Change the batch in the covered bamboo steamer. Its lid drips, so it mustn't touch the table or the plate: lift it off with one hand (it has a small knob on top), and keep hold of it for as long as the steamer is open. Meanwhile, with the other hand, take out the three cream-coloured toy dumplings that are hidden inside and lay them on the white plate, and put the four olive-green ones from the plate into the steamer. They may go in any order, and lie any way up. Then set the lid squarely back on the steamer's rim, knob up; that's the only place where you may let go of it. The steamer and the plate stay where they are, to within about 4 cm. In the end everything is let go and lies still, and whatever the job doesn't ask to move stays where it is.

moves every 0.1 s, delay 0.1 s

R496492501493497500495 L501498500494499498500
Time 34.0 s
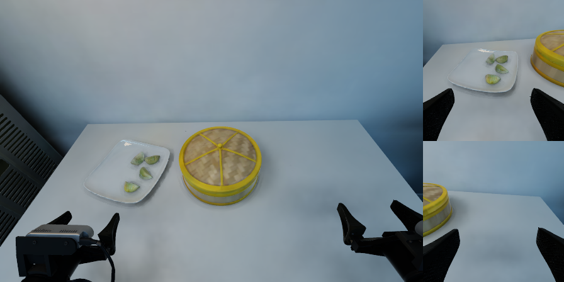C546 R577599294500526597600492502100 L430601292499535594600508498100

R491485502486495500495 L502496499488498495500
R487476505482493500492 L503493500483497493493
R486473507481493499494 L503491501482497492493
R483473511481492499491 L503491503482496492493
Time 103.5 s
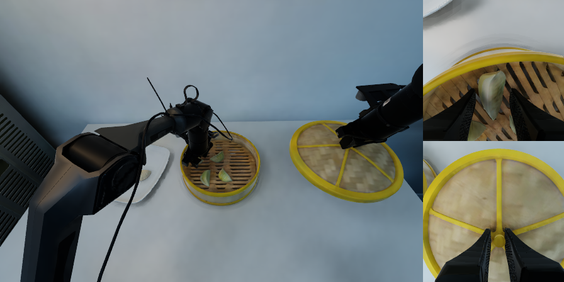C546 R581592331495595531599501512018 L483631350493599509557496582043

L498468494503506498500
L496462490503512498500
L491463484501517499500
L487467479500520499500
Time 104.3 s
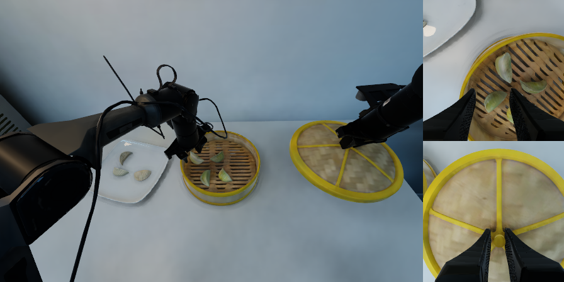C546 R581592331495595531599501512018 L478612341499599514579492561043

L485490480500514498500
L487492483501512498500
L488493484502511497500
L487494483502512498500
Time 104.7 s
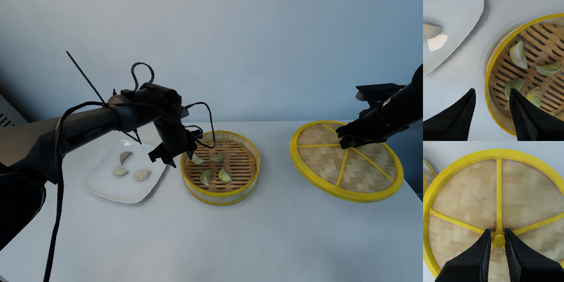C546 R581592331495595531599501512018 L472609334501599513588493546043

L490495488502509498500
L492496490502507498500
L493496491502506497500
L493496491502506497500
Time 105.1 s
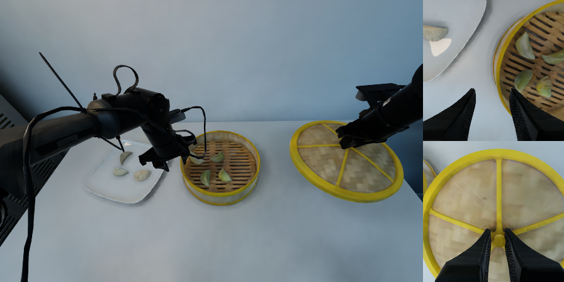C546 R581592331495595531599501512018 L469608330504599514593492536043

L494497492502505498500
L494497492501505498500
L494497493501505498500
L494497493501505498500
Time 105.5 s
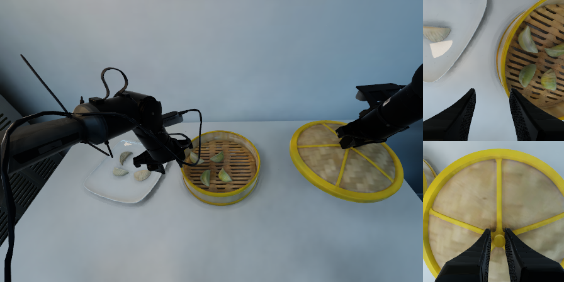C546 R581592331495595531599501512018 L467607327505599515595490529043

L496497495501503498500
L498498497
L499498498
L500498499
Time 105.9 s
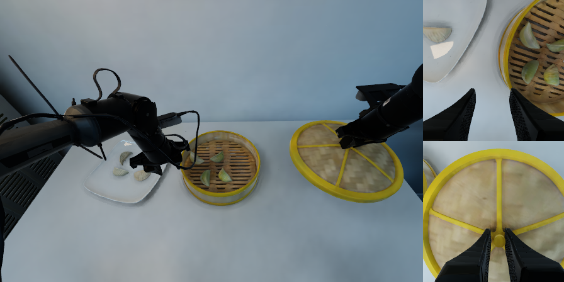C546 R581592331495595531599501512018 L466607326506599515596490527043

hold
hold
hold
hold
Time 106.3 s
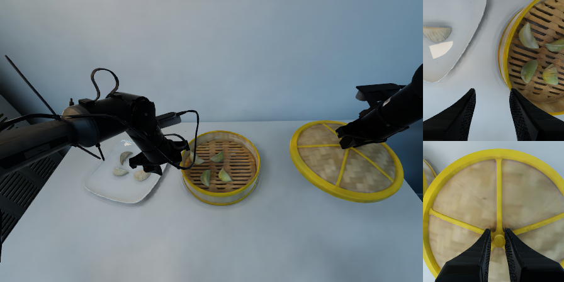C546 R581592331495595531599501512018 L466606326507599515596489527043

hold
hold
hold
R487502502500498500490 L488500499502500501500
R475503505500496499490 L476499498504500501500
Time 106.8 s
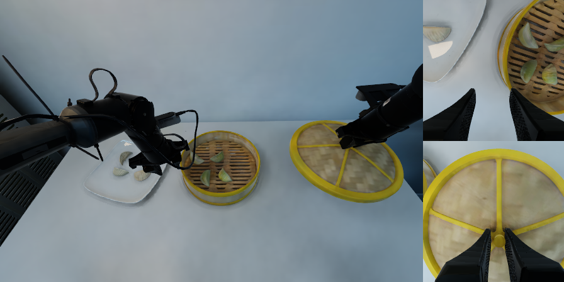C546 R580592331495595531599501512018 L466606326508598516596488527043

R464504507499493499490 L467498498505500502500
R461505509499493499490 L463497498506500502500
R461507510500492499490 L462497498506500503500
R461507510500492500490 L462497499507500503500
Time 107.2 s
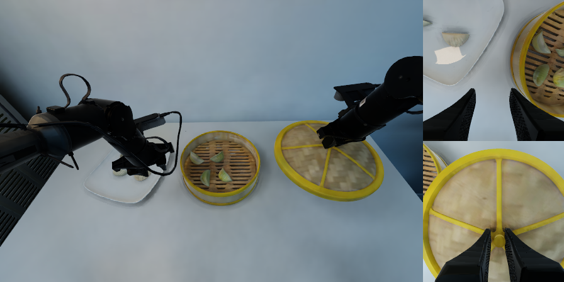C546 R567593332493595529598501521018 L454605324506597522595488527043

R461507510500492500490 L462497499507500503500
R460506511500492499490 L461497499507501503500
R460506511500492499490 L463497499506501503500
R460506511500492499490 L465497499506501502500
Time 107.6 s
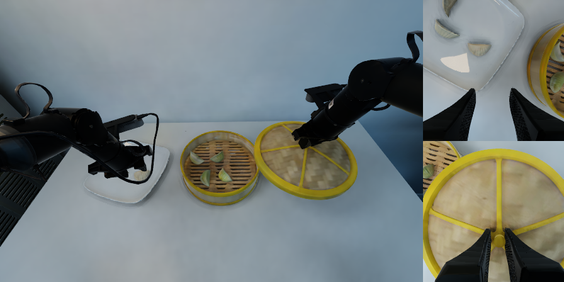C546 R555594334490596528595501530018 L442605323504596528596488527043

R461507511500492499490 L478498499504501501500
R460507511501492499490 L490499500
R460507510501492499490
R460507510501492500490
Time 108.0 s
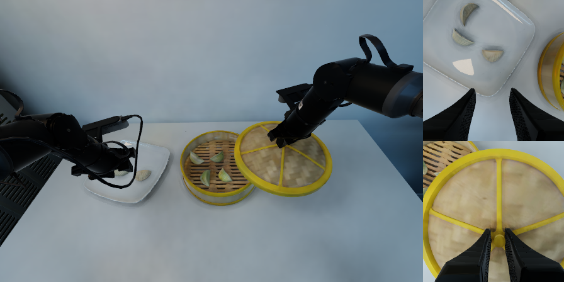C546 R541596337488596526592501539018 L435604323503595532596489526043

R460507511501492500490
R459506511501492500490
R459506510501492500490
R459506509500491499490
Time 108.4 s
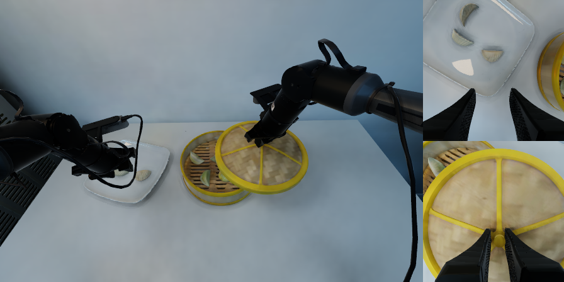C546 R525598340484595526587501549018 L435604323503595532596488526043

R460507508500491499490
R461508507500491499490
R462509506500492499490
R465510505500492499490
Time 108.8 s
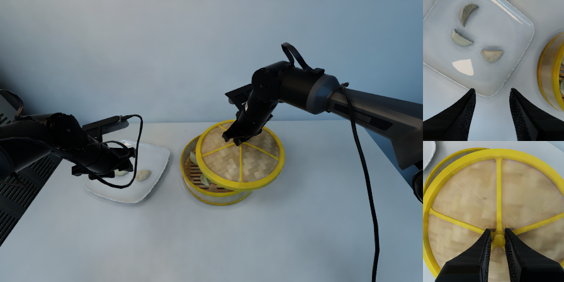C546 R513599343481595525583501556018 L435604323503595532596488526043

R474508504499494498490
R481510503499496498490
R485511502499497498490
R487512502
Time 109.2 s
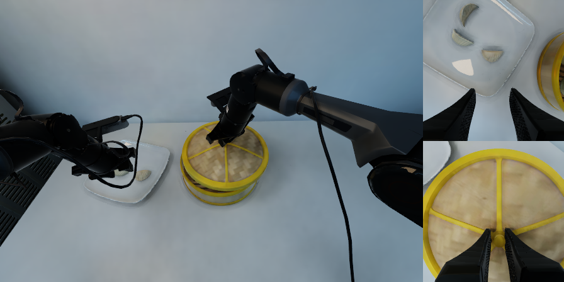C546 R502602344480595524579501561018 L435604323503595532596488526043

R489511502
R492508502
R496508501
R499509501
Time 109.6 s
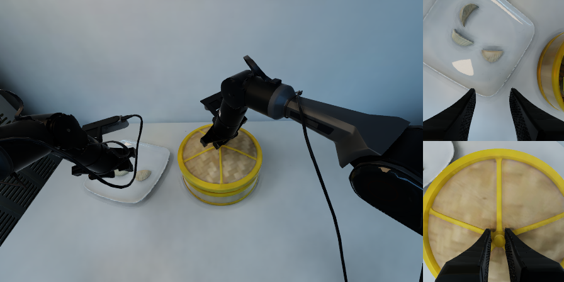C546 R499604344480595523578501562018 L435604323503595532596488526043

R500511501
R500513501
R500514501
R500511502
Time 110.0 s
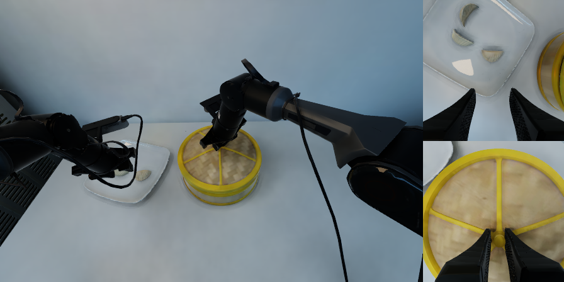C546 R499606344480595523578501562018 L435604323503595532596488526043

R500508502
R500505502
R500504501
R500504501
R501505501
R501504501
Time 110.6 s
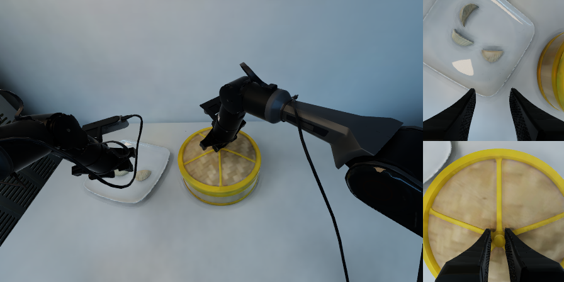C546 R499608345480595523578501562018 L435604323503595532596488526043

R500503500
hold
hold
R500501500500500500522
R500501500500500500522
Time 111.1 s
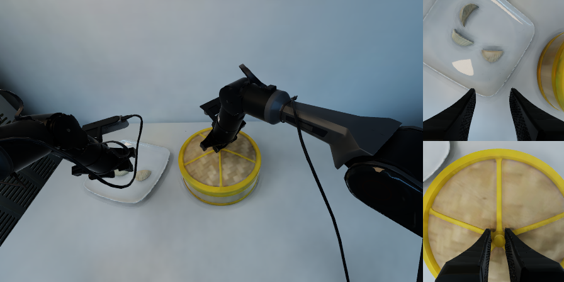C546 R499608345481595523578500562023 L435604323503595532596488526043

R500501500500500500517
R501501499
R501502499
R502502499
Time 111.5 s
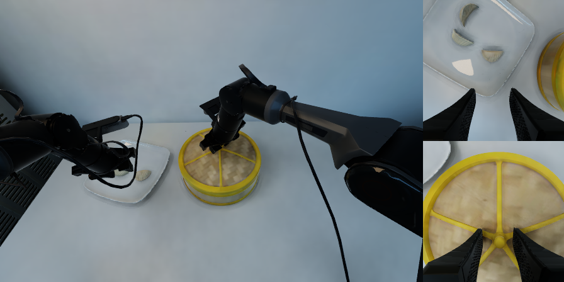C546 R499608345480595524578500562039 L435604323503595532596488526043

R502501499
R502492497
R503481496
R506472492501500501500
R508464490
R512465485503500503500
R515470480502500502500
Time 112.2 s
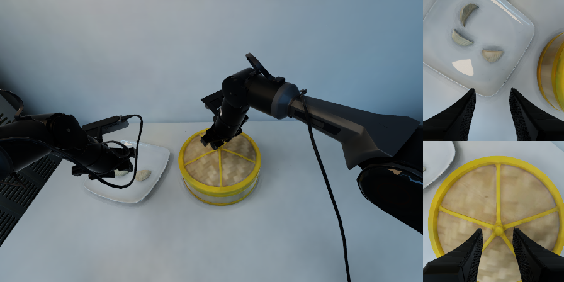C546 R501599343479594526578500562039 L435604323503595532596488526043

R516475479502500502500
R515477480503500502500
R510484488
R504490495
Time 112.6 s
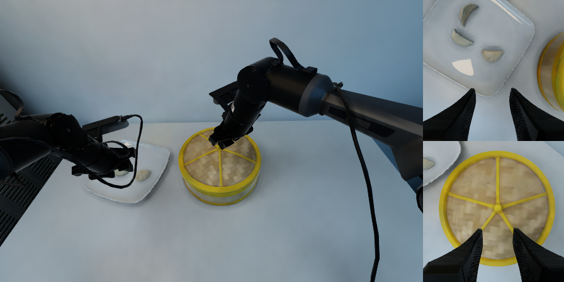C546 R506593336478594527578500562039 L435604323503595532596488526043

R500495499
R500497500
R500496500
R500495501
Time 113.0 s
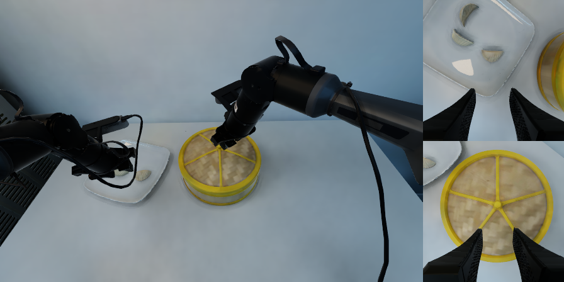C546 R506592336478594527578500562039 L435604323503595532596488526043

R500496501
R500498500
hold
hold
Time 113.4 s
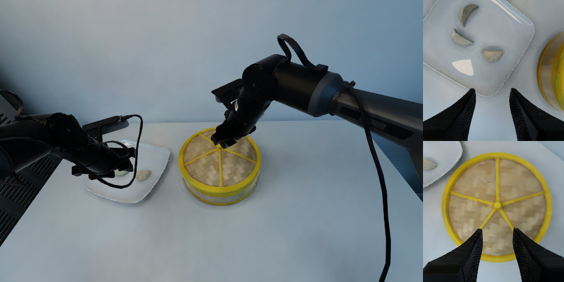C546 R506592336477593528578500562039 L435604323503595532596488526043

hold
hold
hold
hold
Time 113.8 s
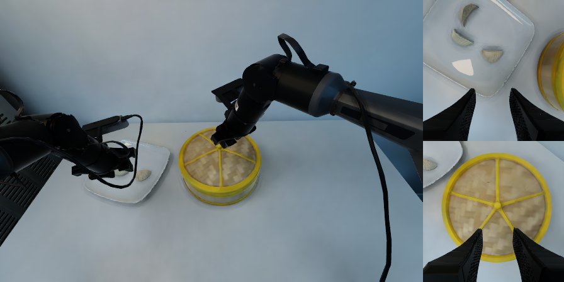C546 R506592336477593528578500562039 L435604323503595532596488526043

hold
hold
hold
hold
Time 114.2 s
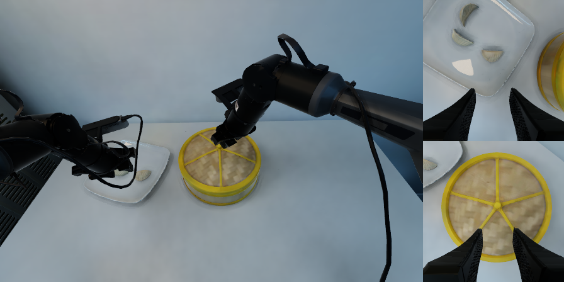C546 R506592336477593528578500562039 L435604323503595532596488526043

hold
hold
hold
hold
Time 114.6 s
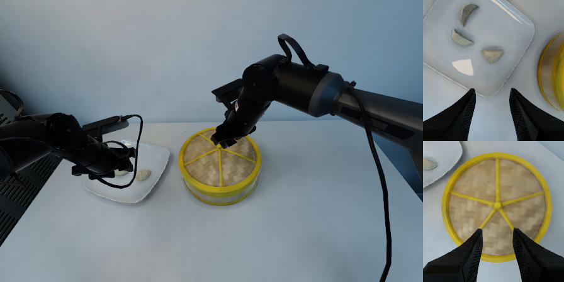C546 R506592336477593528578500562039 L435604323503595532596488526043

done
